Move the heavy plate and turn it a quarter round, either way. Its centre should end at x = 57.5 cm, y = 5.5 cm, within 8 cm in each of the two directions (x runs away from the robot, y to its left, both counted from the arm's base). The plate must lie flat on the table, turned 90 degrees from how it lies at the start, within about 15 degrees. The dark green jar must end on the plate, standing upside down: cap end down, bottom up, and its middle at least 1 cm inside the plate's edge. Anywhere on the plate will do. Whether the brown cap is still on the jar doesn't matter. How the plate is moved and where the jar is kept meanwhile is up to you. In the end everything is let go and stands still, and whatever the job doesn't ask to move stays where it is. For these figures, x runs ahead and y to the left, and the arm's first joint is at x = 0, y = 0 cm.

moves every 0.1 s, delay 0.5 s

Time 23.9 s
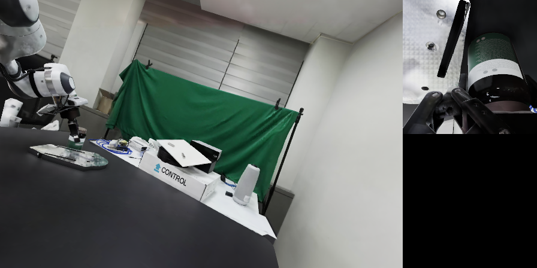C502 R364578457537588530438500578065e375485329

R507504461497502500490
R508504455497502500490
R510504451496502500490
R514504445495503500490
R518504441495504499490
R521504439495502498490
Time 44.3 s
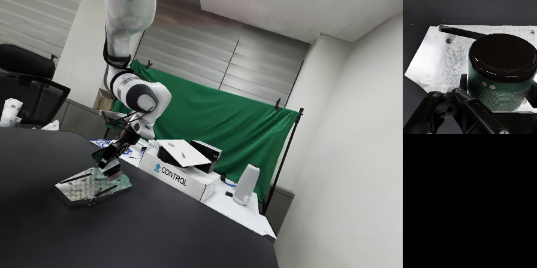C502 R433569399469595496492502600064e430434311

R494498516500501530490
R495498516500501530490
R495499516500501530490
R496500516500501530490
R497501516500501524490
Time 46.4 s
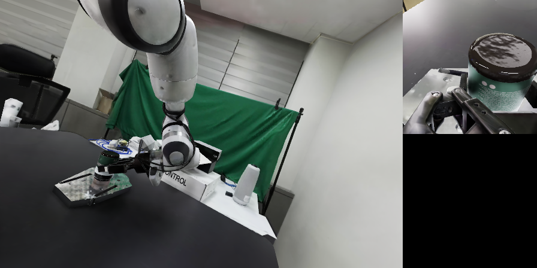C502 R431571401411544491490502600064e457470317

hold
R502501497
R504501496
R504500496
R504500496
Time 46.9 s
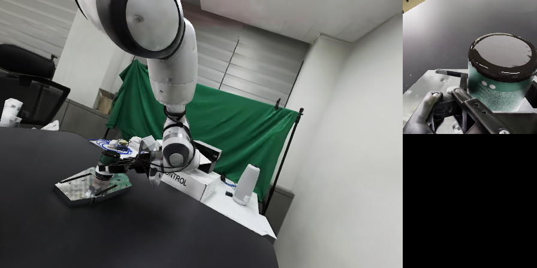C502 R430571403410542492492501600064e457472317

R504500496
R504500496
R504500496500499499520
R503500496500499499520
R502500496500499499520
R500500497500499500514
R498498498
R497498498
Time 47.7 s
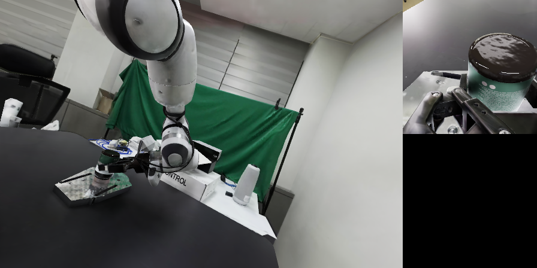C502 R429571404409542493493500600064e457472317

R497498498
R497498498
R497498498
R497499498
R498499498
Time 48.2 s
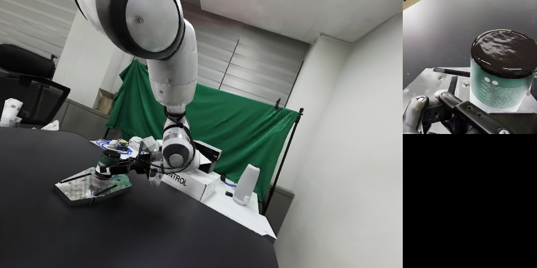C502 R431571403410543493493501600084e457472317

R499500498
R504498498
R508496499
R518490501
R528484502
R536474504
R540465506
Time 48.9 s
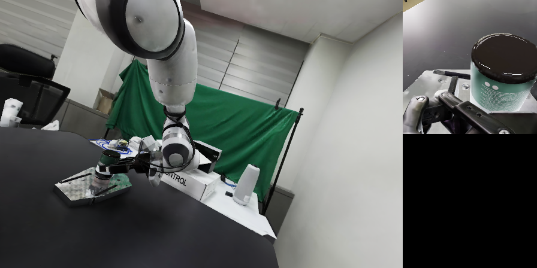C502 R430571403410542493492500600084e457472317

R538456507
R534450507
R526457506
R519467505
R512482504
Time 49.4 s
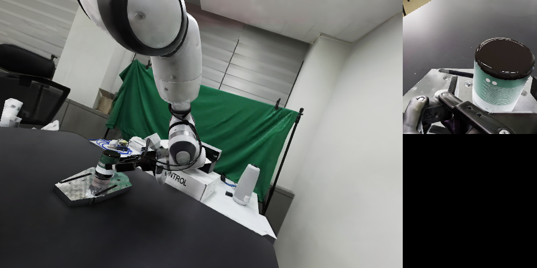C502 R436565402410542492491499600084e458471316

R507494504
R505501503
R504503503
R504504503
R504504503
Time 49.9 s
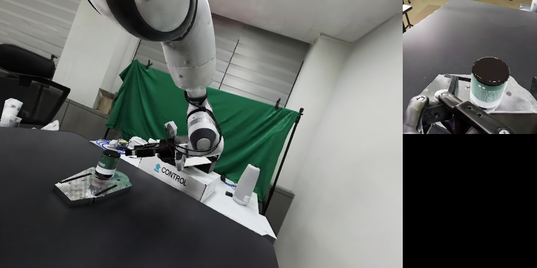C502 R445549404410542492491498600084e460467313

R504503503
R504503503
R503502503
R502502502
hold
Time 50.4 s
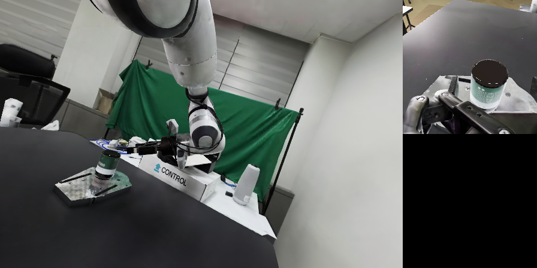C502 R446547404410543492491499600084e460466313

hold
hold
hold
hold
hold
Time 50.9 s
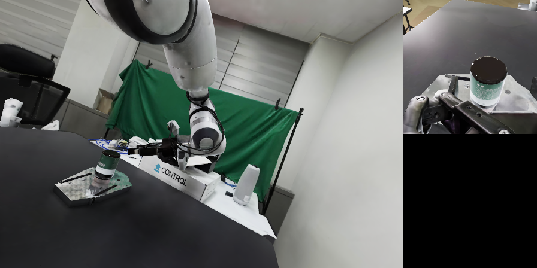C502 R447548404410542493492500600084e460468314

hold
hold
hold
hold
hold
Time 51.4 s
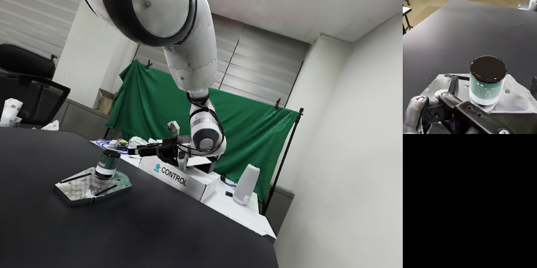C502 R447548404410542493492500600084e460469314

hold
hold
hold
hold
hold
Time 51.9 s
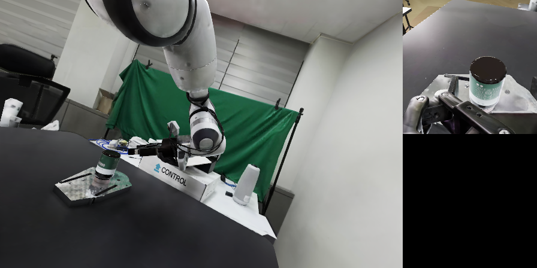C502 R447548404410542493492500600084e460469314

hold
hold
hold
hold
hold
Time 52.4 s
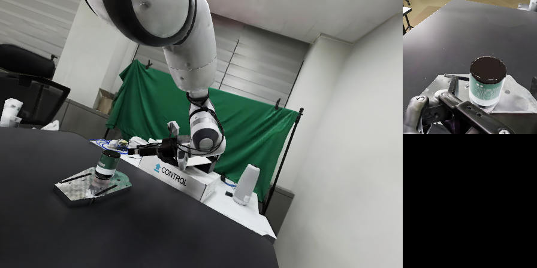C502 R447548404410542493492500600084e460469314

done
